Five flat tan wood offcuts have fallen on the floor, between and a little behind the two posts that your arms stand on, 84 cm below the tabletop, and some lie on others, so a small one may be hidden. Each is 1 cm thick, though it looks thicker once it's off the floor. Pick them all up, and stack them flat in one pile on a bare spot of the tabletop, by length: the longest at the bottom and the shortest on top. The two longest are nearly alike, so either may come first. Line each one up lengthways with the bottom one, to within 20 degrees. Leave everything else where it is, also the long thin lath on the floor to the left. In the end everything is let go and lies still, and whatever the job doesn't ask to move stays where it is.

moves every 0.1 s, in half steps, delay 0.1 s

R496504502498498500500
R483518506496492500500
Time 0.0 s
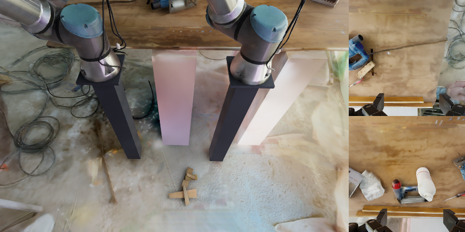C557 R586552490501587549400500501087 L414555496501589546400499503087

R460540515492484501500
R432566520486472500500
R402594526480460500500
R372618526474450499500
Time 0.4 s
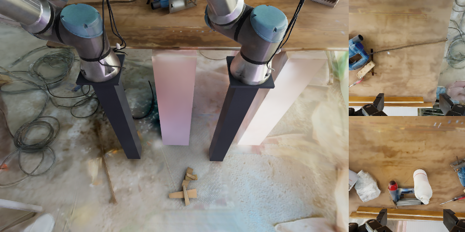C557 R580557492497589546400500493087 L414555496501589546400499503087

R341640519469440496500
R315660506467432492500
R295674489464426488500
R337636484472442489500
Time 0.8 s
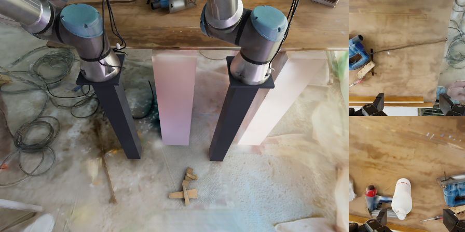C557 R561574495489594532405499468087 L414555496501589546400499503087

R330640464472440487500
R328644446474438483500
R315656424472432481500
R355624433478444485500
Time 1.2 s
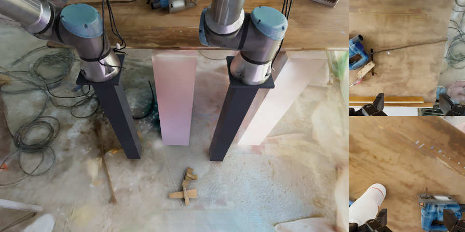C557 R540592490488598518416499445087 L414555496501589546400499503087

R357624419480444482500
R368620407481444480500
R373620399483444478500
R384612395483446480500
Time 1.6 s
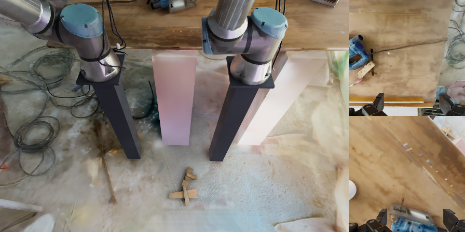C557 R523607480492599507432500427087 L414555496501589546400499503087

R406596405488454481500
R432572426490464485500
R457548449495476491500
R476528469497486494500
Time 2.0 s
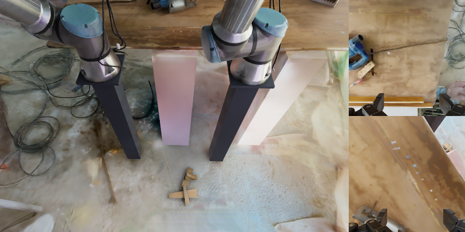C557 R512617470499600501446500416087 L414555496501589546400499503087

R488514483498492498500
R493508493
R498504496
hold
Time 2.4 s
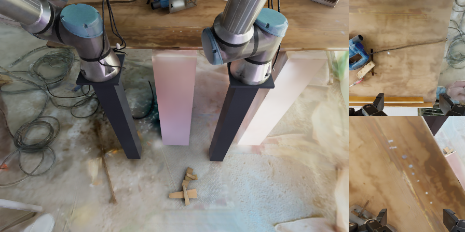C557 R511619468500600500449500414087 L414555496501589546400499503087

hold
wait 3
R496502497
R482508486500498500500
R462516468500496500500
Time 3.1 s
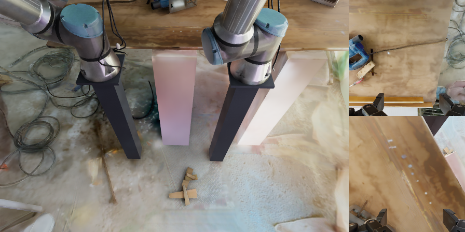C557 R510619468500600500450500414087 L414555496501589546400499503087

R439528445500492500500
R415540418500486500500
R396552388500482500500
R382562357500478500500
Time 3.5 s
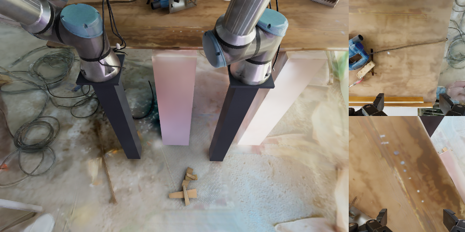C557 R502623460500600500453500412087 L414555496501589546400499503087

R376572326500474500500
R378578295502472500500
R409562334502478500500
R420566310502476500500
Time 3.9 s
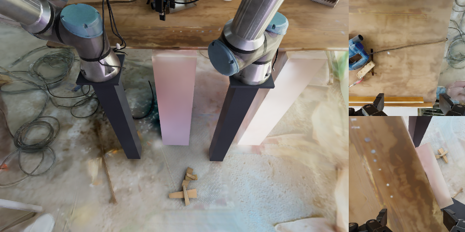C557 R487632440500600500463500407087 L414555496501589546400499503087

R434570288500474500500
R448578255500470500500
R465562299500476500500
R483566282500474500500
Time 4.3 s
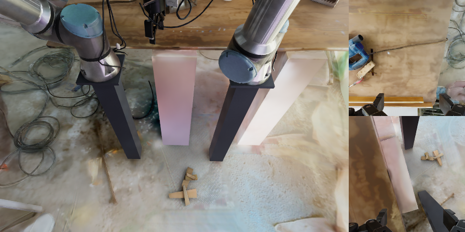C557 R480640415500600500473500404087 L414555496501589546400499503087

R506568270500474500500
R528574249500470500500
R530558299500476500500
R552560296500476500500
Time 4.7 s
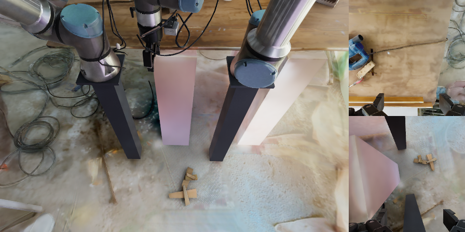C557 R480648387500600500484500401087 L414555496501589546400499503087

R570558300500476500500
R592560297500474500500
R609560301500472500500
R619556318500474500500
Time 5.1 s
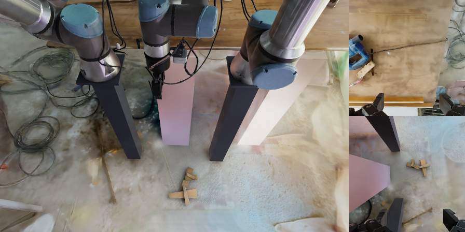C557 R488655364500600500494500400087 L414555496501589546400499503087

R618550343500476500500
R609542372500480500500
R595532400500484500500
R570522431500488500500
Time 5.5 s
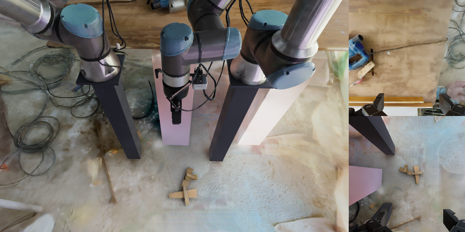C557 R502661345500600500504500400087 L414555496501589546400499503087

R547514456500492500500
R527508477
R513504488
R505502495
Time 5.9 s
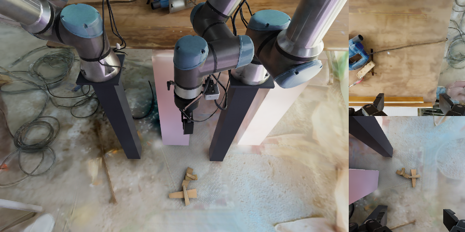C557 R507662340500600500508500400087 L414555496501589546400499503087

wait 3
R498500498
R487504494
R472508487
R451516480
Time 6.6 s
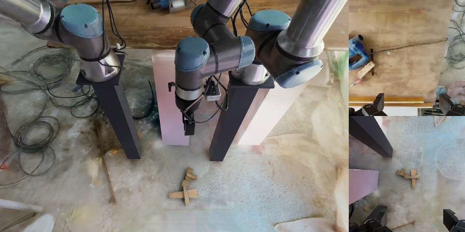C557 R507663340500600500508500400087 L414555496501589546400499503087

R430526472
R411538463
R394554455
R379572446
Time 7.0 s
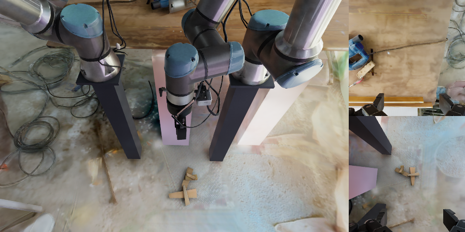C557 R499666336500600500508500400087 L414555496501589546400499503087

R366592440
R359616435
R354642429
R356670427
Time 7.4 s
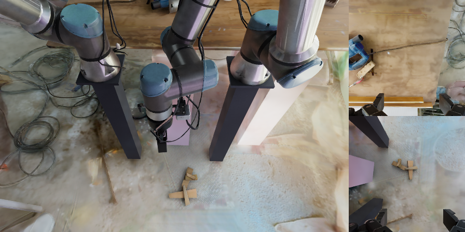C557 R483678329500600500508500400087 L414555496501589546400499503087

R362698426500498500500
R372726427
R407682445
R421702449
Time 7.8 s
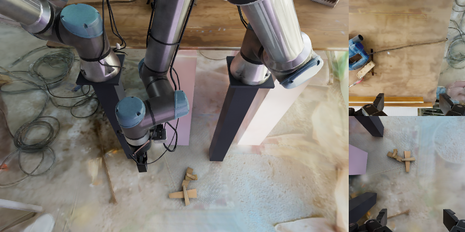C557 R466701320500600500508500400087 L414555496501589546400499503087

R436724453
R448760454
R464714466
R480736470
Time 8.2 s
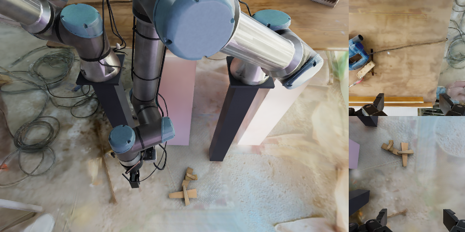C557 R459727314500600500509500400087 L414555496501589546400499503087

R499754476500498500500
R504704483
R521730489
R542748497
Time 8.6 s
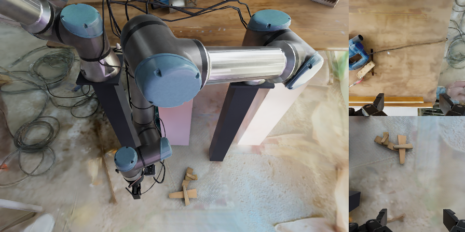C557 R458754311500600500509500400087 L414555496501589546400499503087

R538698499
R557720507
R576732515
R600750524
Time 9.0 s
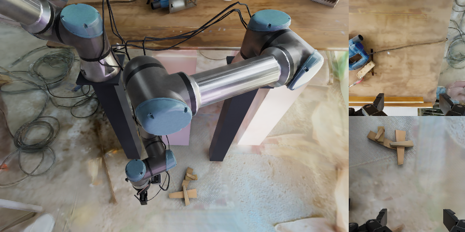C557 R464781311500600500509500400087 L414555496501589546400499503087

R585700522
R600698530
R611692537500498500500
R624694543
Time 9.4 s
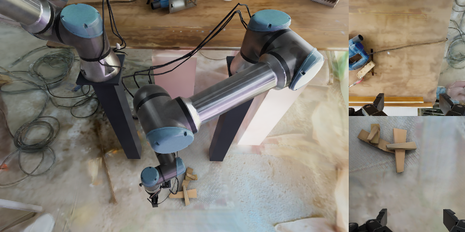C557 R475807314500600500509500400087 L414555496501589546400499503087

R635690548
R635676552
R629654551
R614626546
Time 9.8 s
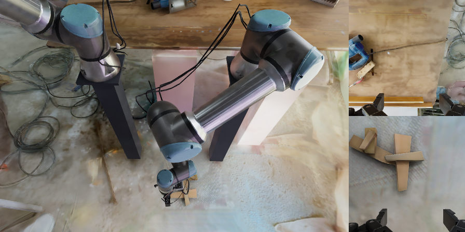C557 R491829320500600500510500401087 L414555496501589546400499503087

R593598539
R568568528
R543544519
R526524511
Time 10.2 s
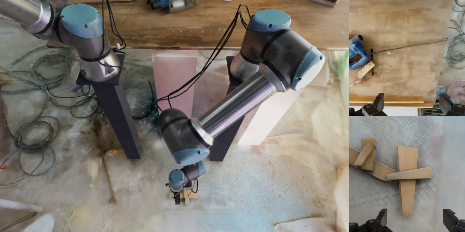C557 R501840324500600500510500401087 L414555496501589546400499503087

R513512505
R504506502
hold
hold
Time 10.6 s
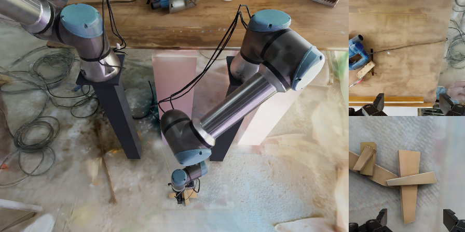C557 R503842325500600500510500401087 L414555496501589546400499503087

hold
hold
hold
R504504500500508500468
R510508497500516500468
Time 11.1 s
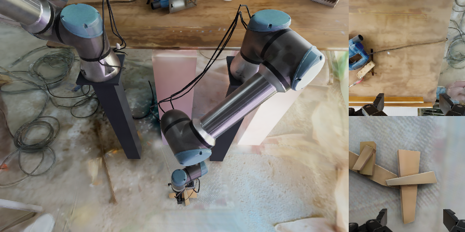C557 R503842325500600500510500401087 L414555496501589546400499503087

R513512494500526500468
R515514492500532500490
R517516490500538500479
R517516490500542500494
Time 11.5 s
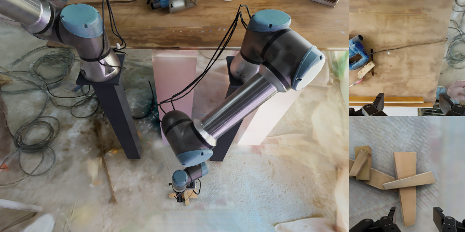C557 R504843324500600500499500400056 L414555496501589546400499503087

R517518488500546500500
R517518488500548500500
R517518488500552500500
R517518490500554500500
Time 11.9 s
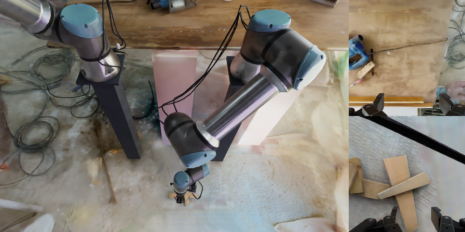C557 R506845323500600500480500402056 L414555496501589546400499503087

R517518490500556500500
R517516490500558500500
R517516490500558500500
R517516490500558500500
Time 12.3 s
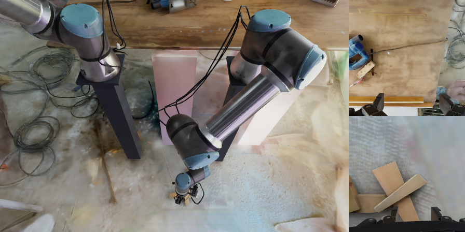C557 R508847322500600500458500409056 L414555496501589546400499503087

R517518490500560500500
R517518490500560500500
R517518490500560500500
R517518490500560500500
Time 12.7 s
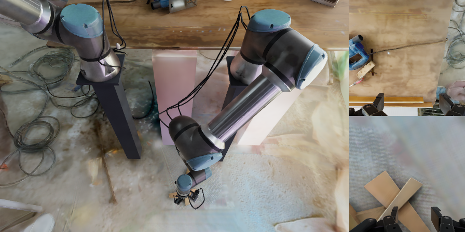C557 R510850320500600500437500422056 L414555496501589546400499503087

R517518490500558500500
R517518488500558500500
R517516488500556500500
R517516488500556500500
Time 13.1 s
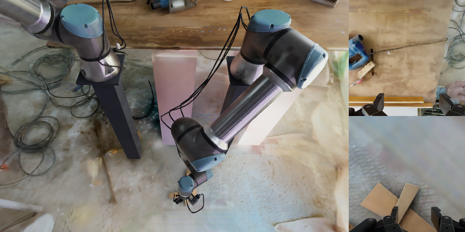C557 R512852319500600500420500440056 L414555496501589546400499503087

R517518490500552500500
R517518490500552500500
R517518490500548500500
R515520492500546500500
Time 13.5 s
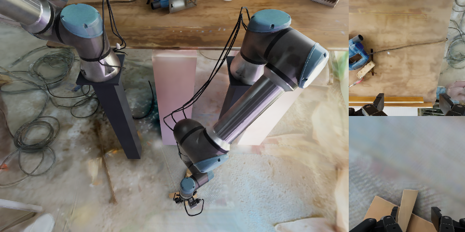C557 R514854318500600500409500459056 L414555496501589546400499503087

R513520492500542500500
R513522492500540500500
R511526493500528500500
R509530495500518500500
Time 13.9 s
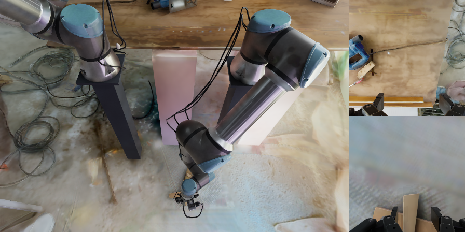C557 R516856317500600500403500475056 L414555496501589546400499503087

R507528495500510500500
R506528497
R504528498
R502524500
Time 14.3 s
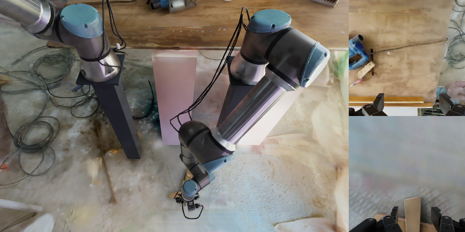C557 R517860316500600500402500479056 L414555496501589546400499503087

R500524500
R500522500
R500520500
R500516500
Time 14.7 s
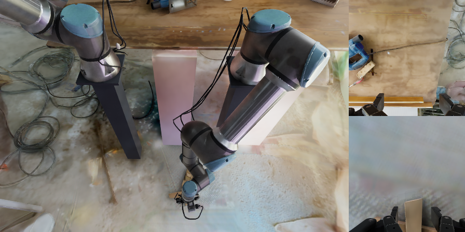C557 R517863316500600500402500480056 L414555496501589546400499503087

R500512500500500500460
R500508500500500500460
R500504500500500500460
hold
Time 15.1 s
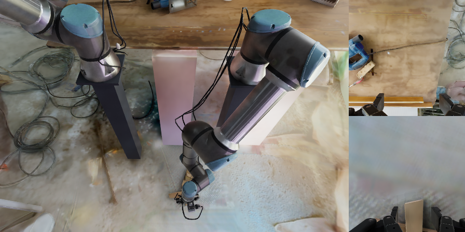C557 R517864316500600500402500480045 L414555496501589546400499503087

R500500500500500500460
R500500500500500500470
R500500500500500500471
R500500500500500500471
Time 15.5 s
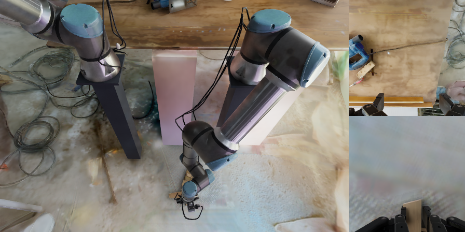C557 R517864316500600500402500480029 L414555496501589546400499503087

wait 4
R500492500
R500486500
R500478500
R496472497
R493468495
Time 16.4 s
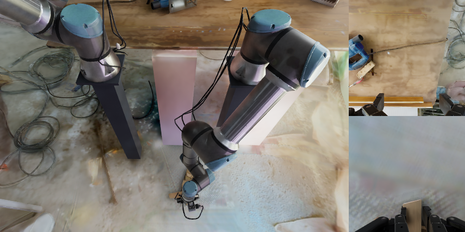C557 R517863317500600500402500480029 L414555496501589546400499503087

R496468497
R496474497
R496482497
R496488497
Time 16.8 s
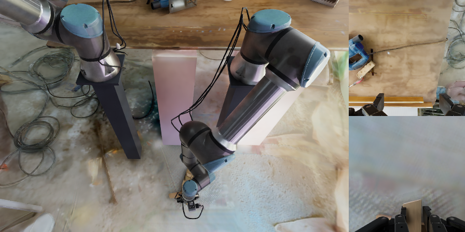C557 R517860317500600500402500480029 L414555496501589546400499503087

R496492497
R496494497
R496496497
R496496497
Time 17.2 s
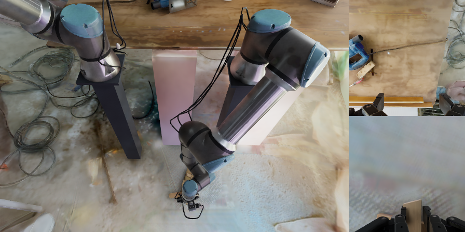C557 R517859317500600500402500480029 L414555496501589546400499503087

R496498497
hold
hold
hold
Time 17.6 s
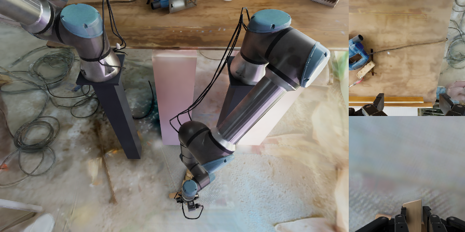C557 R516859316500600500402500480029 L414555496501589546400499503087

hold
R502502498500492498490
R504502498500484496490
R507502495501474494490
R507500493501468494490
R507500491499462494490
R507500489499456492490
